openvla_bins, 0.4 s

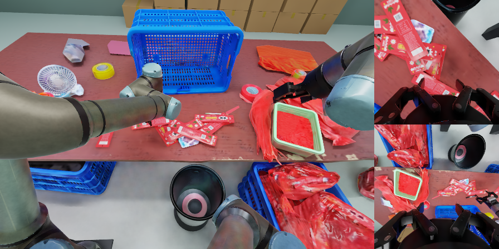R 316 -77 536, -7 19 98, -100 3 -8, 88. L -157 -21 902, -7 62 78, -74 50 -46, 88. Camera 769, 4 -65 -76

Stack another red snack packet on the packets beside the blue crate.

128 128 128 128 128 128 255 217 144 120 135 95 86 255
